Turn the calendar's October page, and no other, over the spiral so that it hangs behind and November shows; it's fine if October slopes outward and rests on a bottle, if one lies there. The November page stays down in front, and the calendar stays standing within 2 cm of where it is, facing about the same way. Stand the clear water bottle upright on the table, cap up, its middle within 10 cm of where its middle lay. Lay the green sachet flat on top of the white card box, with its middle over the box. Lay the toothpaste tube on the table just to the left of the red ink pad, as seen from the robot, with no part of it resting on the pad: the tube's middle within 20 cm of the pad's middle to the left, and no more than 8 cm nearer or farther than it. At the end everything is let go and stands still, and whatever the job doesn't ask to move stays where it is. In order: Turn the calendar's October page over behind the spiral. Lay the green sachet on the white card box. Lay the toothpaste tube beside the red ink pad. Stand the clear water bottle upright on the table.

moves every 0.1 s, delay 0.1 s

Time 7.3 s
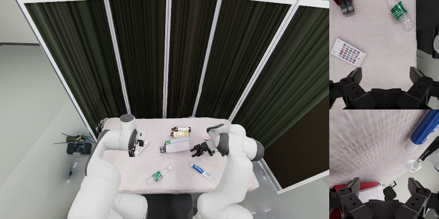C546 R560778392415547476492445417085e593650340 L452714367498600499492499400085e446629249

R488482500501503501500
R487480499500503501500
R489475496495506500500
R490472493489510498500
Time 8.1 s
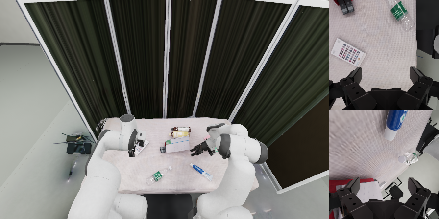C546 R558768388416549477481434427085e590642333 L452714367498600499492499400085e446629249

R496485496494506501500
R495490499495505502500
R495492501496504502500
R495492502497504502500
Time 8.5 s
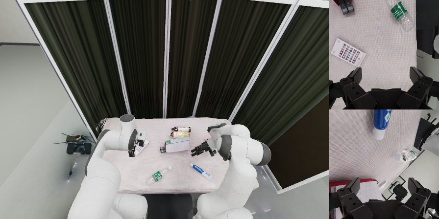C546 R558766386416549478479432430085e589639330 L452714367498600499492499400085e446629249

R496492502498503502500
R497494501
R499496500
R500498500
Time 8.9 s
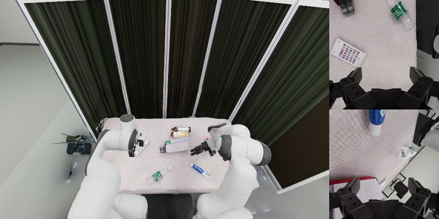C546 R557764387414547479478430432085e589639330 L452714367498600499492499400085e446629249

hold
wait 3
R508502505501502500500
R516504509502505501500
R524513514506502502500
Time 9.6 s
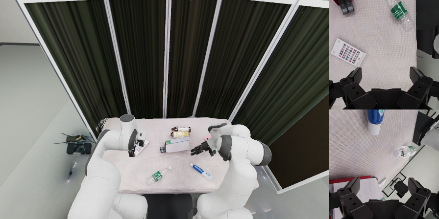C546 R558764387414547481477430432085e589639330 L452714367498600499492499400085e446629249

R528519517510499502500
R526523517511496503500
R520527518512494503500
R514529516511493503500
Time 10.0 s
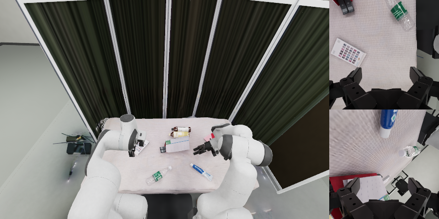C546 R564766390413548485477436427085e591641332 L452714367498600499492499400085e446629249

R510528515510493503500
R509526514509493503500
R508522513508494502500
R507520512506495502500
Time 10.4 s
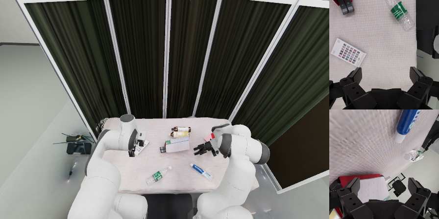C546 R566771393413547485482441422085e593645335 L452714367498600499492499400085e446629249

R506518511505496502500
R505518511505496501500
R505518511504497501500
R504516510504497501500
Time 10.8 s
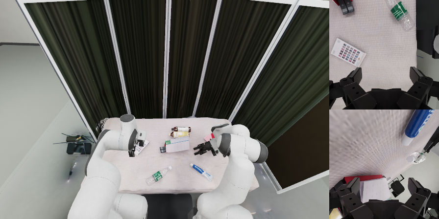C546 R566774395413547485483443420085e594648337 L452714367498600499492499400085e446629249

R504514508504497501500
R504513507503497501500
R504512506503498501500
R504511505503498501500
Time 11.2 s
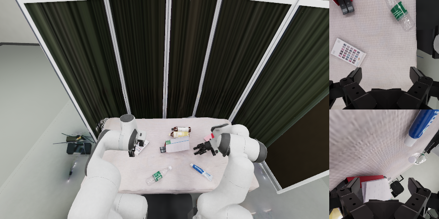C546 R566775396413547484483443420085e594649339 L452714367498600499492499400085e446629249

R504510505503498501500
R504510504502498501500
R504508502
R503506501
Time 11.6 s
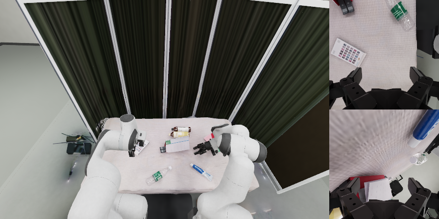C546 R567777397413546485485444418085e596651340 L452714367498600499492499400085e446629249

R501502500
hold
R499498499
R500498499
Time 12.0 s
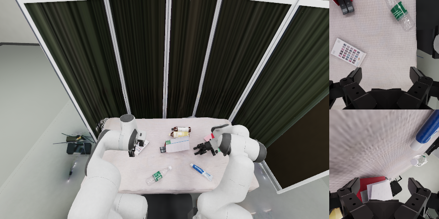C546 R567778397413546484486445418085e597652340 L452714367498600499492499400085e446629249

R500498499
R500498499
R500498499
R500498499
R500498499
R500498499
R495498497
R491498496
R487499495
R486499495
R486499495
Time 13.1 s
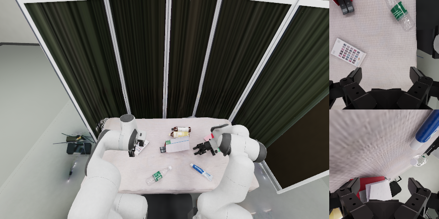C546 R566778397413546483487445418085e596652340 L452714367498600499492499400085e446629249

R486499496
R486499496
R486499497
R488498498
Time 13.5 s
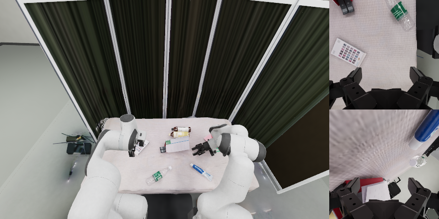C546 R563778395413547482488445418085e595651340 L452714367498600499492499400085e446629249

R491498499
R493498501
R494498501500503500500
R494498502500503500500
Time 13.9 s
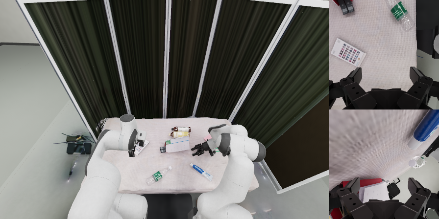C546 R562778395413547482487445418085e594650340 L452714367498600499492499400085e446629249

R495498501
R497499500
hold
hold
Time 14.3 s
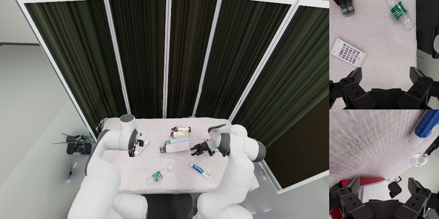C546 R560777395413547484486445418085e594650339 L452714367498600499492499400085e446629249

hold
hold
hold
hold
hold
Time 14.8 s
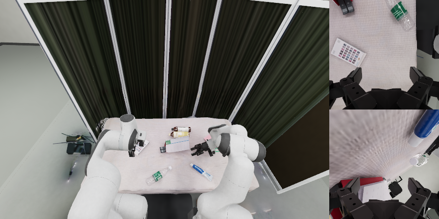C546 R561777395413547484485445418085e594649339 L452714367498600499492499400085e446629249

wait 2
R496500501
R494500501
R493500501
R493500500
R494501499
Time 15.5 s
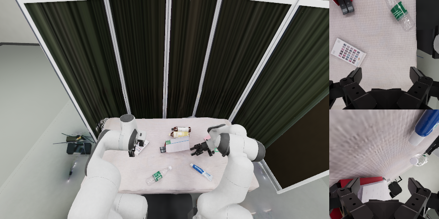C546 R559777395413547483486445418085e593649339 L452714367498600499492499400085e446629249

R494501498
R494500498
R493500497
R491498496
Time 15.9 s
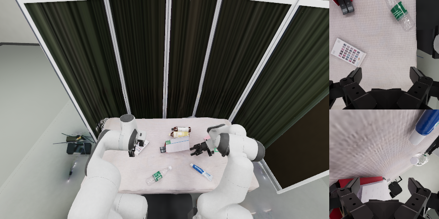C546 R559777395413547484485445418085e593649339 L452714367498600499492499400085e446629249

R490496496
R488493495
R487490495
R486486494
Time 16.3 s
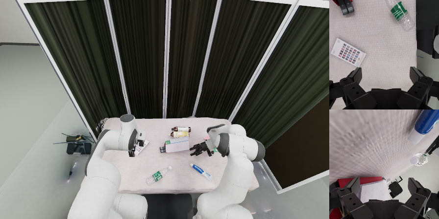C546 R557776395413547484485445418085e592648338 L452714367498600499492499400085e446629249

R488483494
R491478491495503499500
R493475488490506498500
R496471483484509497500
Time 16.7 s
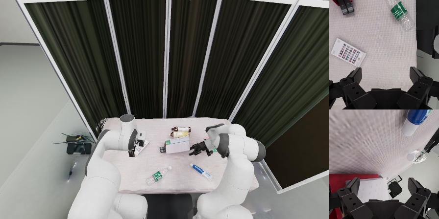C546 R554772393413547484483442420085e590644335 L452714367498600499492499400085e446629249

R498468480480511497500
R499475483485508498500
R499482487491505500500
R499489491495502501500
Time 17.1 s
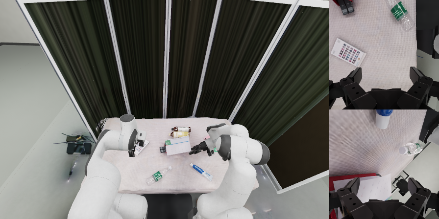C546 R554765390414548485474432431085e588639331 L452714367498600499492499400085e446629249

R498494494497500501500
R498496496
R498496496
R499497497
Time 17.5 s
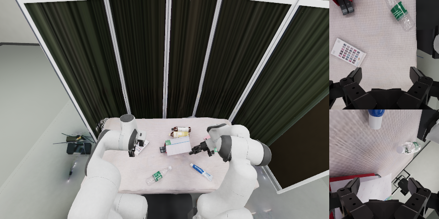C546 R554765388414548484474431433085e588638329 L452714367498600499492499400085e446629249

R500497498
R501498499
hold
hold
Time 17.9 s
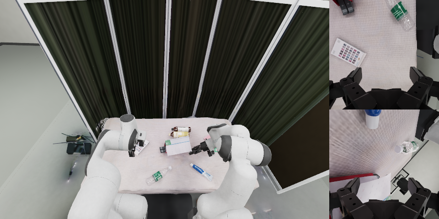C546 R554764388413547484475430433085e588638329 L452714367498600499492499400085e446629249

hold
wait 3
R501480494
R501460488
R500442490
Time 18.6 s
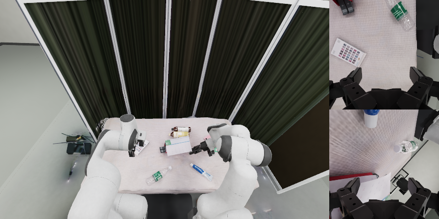C546 R554761388413546483476429434085e587636326 L452714367498600499492499400085e446629249

R498432494
R496432504
R494437512
R492448521
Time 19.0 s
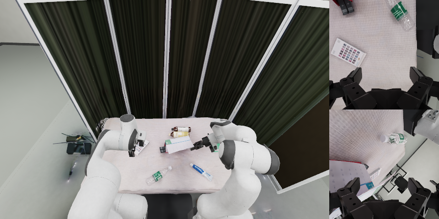C546 R553740389413546484475430433085e584629316 L452714367498600499492499400085e446629249

R490457529
R489466538
R488471544
R487479549
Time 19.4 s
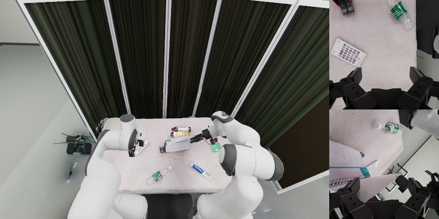C546 R550726397414548484474431433085e582627312 L452714367498600499492499400085e446629249

R487487553
R490496544
R489505547499500503500
R488510550499500504500
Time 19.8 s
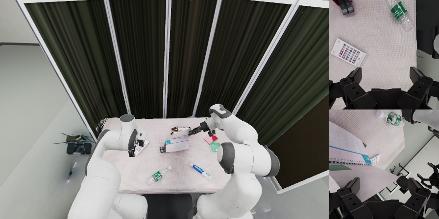C546 R547721407415550484473431433085e581629316 L452714367498600499492499400085e446629249

R490510544499500504500
R488515547499500504500
R487520549499501504500
R489517542500501503500
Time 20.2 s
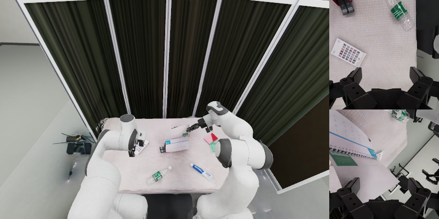C546 R545723417415549483473431433085e582634324 L452714367498600499492499400085e446629249

R489525543500501503500
R489531544500501503500
R491527539501502503500
R492535538501502502500
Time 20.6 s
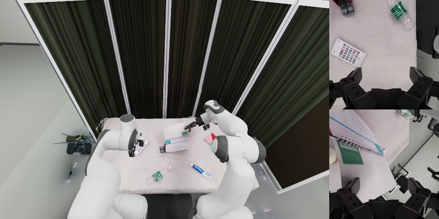C546 R543729424414548481475430434085e583640332 L452714367498600499492499400085e446629249

R492540536501502502500
R493534531501502502500
R500529533502502502500
R507523534502502502500
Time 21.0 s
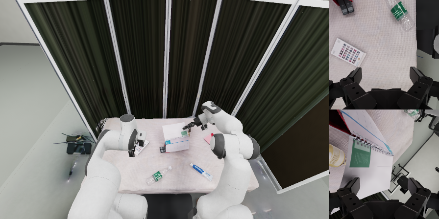C546 R542737429414548481475429435085e584646338 L452714367498600499492499400085e446629249

R508517531503502502500
R518502531502502502500
R527489530502502502500
R524488525
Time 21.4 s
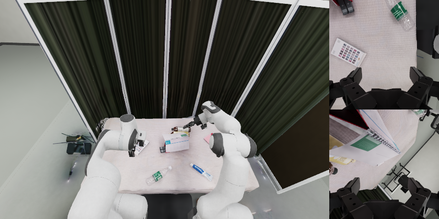C546 R545738436414548483474430434085e585650342 L452714367498600499492499400085e446629249

R518493518
R510502512
R504508508
R501510506
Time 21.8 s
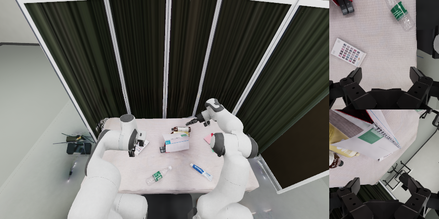C546 R549734438414548485473430433085e587651342 L452714367498600499492499400085e446629249

R501509506
R501507506
R501504505
R501501503
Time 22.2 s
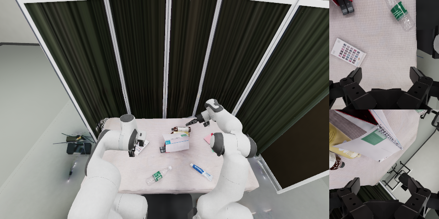C546 R549737440413547484474430434085e587653344 L452714367498600499492499400085e446629249

R501498502
R501497500
R501497499
R500498498
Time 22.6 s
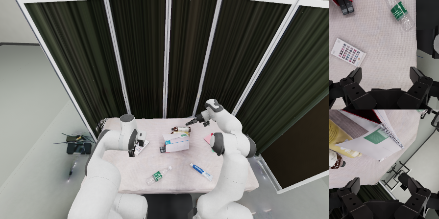C546 R549737440413547484475430433085e588654345 L452714367498600499492499400085e446629249

R499499498
R499500498
R499500498
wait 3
R513504493502500497460 L514504504499496499500
R526507489504499495460 L528509508498492497500
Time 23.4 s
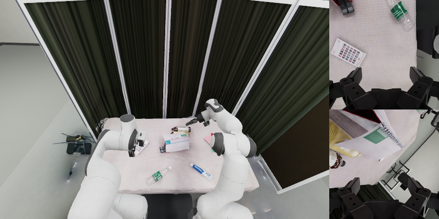C546 R550737440413547483475430433081e589654344 L452714367499600499493499400085e446628250

R538510485507499493460 L541513513497488496500
R535508486508499494460 L538513514497490497500
R537508485509499494460 L540514518496489497500
R538509485510499493460 L543513520496488496500
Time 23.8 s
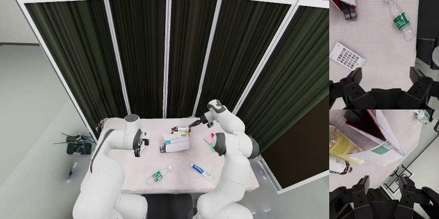C546 R560739437416552484472433431043e590652342 L461716368502600497503497400085e447626254

R540511484511499491460 L547513522495487495500
R532510487510499492467 L540511519496489496500
R533509486510499492476 L542511520496489497500
R535510485511498492486 L544511520496487496500
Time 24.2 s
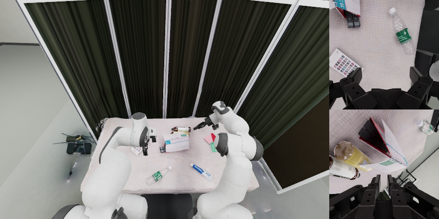C546 R571742433420559486469440426005e592649340 L473719372506600493514493401085e448623262

R540512484512498491500 L549511521496486496500
R534510486510499493500 L542509518497489496500
R535509486510499493500 L543509519496489496500
R536510485510498492500 L545509520496487496500
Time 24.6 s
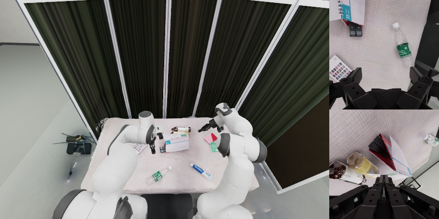C546 R582745429424565490466448422001e593647337 L484721375510599491524489404085e450621270

R540511484511498491499 L550509521496486495500
R533509487510498493499 L543509519496489496500
R534509486510498493499 L544510519496489496500
R537510485511498492499 L546510520496487496500
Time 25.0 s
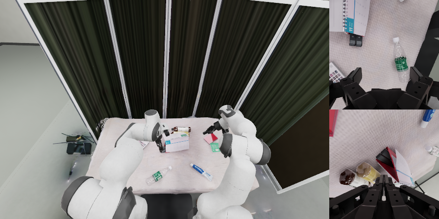C546 R593749425429570493464455418001e594645334 L496723379515598489535485407085e452620278

R541511484511498491499 L551510521496486495500
R534508486510498492499 L544509518496488496500
R534508486510498492499 L545509518496488495500
R536508485510498491499 L547509519496487495500
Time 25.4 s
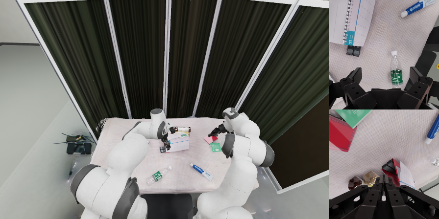C546 R604752421434575497462464415001e596643332 L507725383519597488545480413085e454620286

R540510484511497491499 L551509521496486495500
R533508486509498492499 L544509518497489496500
R535508485510498492499 L546510518496489496500
R537509485510497492499 L548510519496487495500
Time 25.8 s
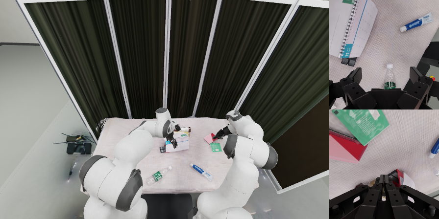C546 R614755417440580502461473412001e597642330 L519726386524596488554476419085e456621294

R541510484511497491499 L552510520496486494500
R534508486509497492499 L544509518496488495500
R535509485509498492499 L545510518496488495500
R537510485509497491499 L548510519496487495500
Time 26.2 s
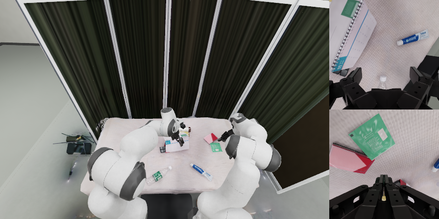C546 R625758414445583507461482410001e599641328 L530728390529595488562472427085e458622302

R540511484510497490499 L553510520496486495500
R533509486509497492499 L546509517496489495500
R530515487508498492499 L547509517496488495500
R527522489508498493499 L548509519495487495500
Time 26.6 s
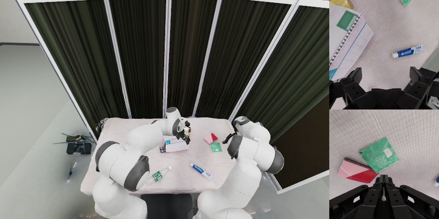C546 R636762410450586512462490408001e601641327 L542729394534593488568467435085e461624309

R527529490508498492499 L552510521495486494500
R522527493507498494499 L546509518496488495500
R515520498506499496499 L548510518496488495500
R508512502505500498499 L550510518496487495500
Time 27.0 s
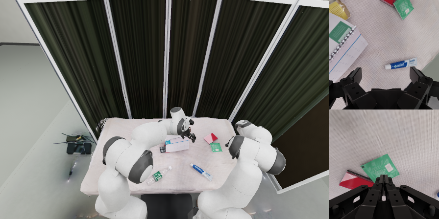C546 R641768406455588514463496407001e603642327 L553731397538592489574463444085e465627316

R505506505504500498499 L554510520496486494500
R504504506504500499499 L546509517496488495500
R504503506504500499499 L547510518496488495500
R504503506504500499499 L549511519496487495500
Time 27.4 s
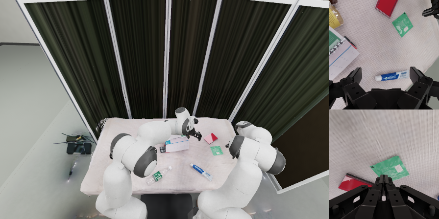C546 R642769406455588515463497407001e603642327 L565733401543590491579458455085e469631322

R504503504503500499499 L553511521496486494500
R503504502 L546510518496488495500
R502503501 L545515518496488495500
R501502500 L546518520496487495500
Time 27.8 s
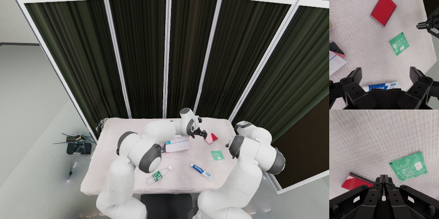C546 R643769407456588517463500407001e603643327 L577734404547588493581453466085e474636328

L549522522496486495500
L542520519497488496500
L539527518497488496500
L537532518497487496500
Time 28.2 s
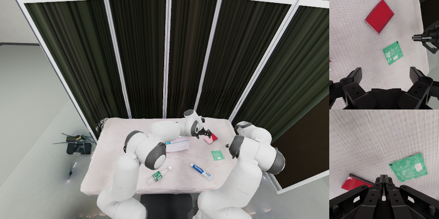C546 R643770407456588517463500407001e603643328 L588739407551586495583449477085e479643333

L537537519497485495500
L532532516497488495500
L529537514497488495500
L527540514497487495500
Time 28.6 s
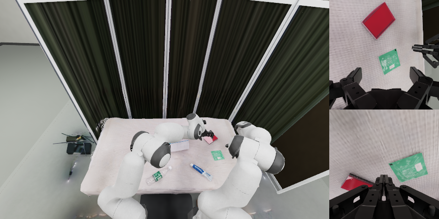C546 R643770407456588517464500407001e603643328 L595749410554584498583446488085e485650337

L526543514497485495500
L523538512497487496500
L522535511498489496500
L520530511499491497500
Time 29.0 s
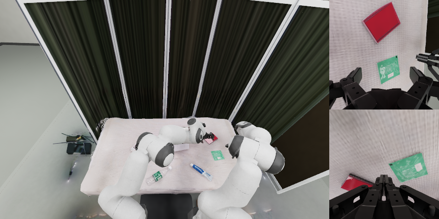C546 R643770407456588517464500407001e603643328 L600760411557582502582443499085e489657341

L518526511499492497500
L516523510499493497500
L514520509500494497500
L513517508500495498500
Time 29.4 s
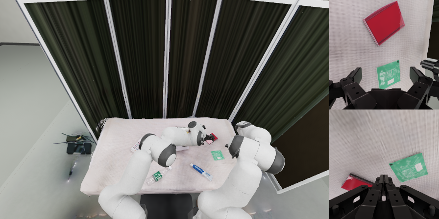C546 R643770407456588517464500407001e603643328 L603766413558581503581442504085e492662342

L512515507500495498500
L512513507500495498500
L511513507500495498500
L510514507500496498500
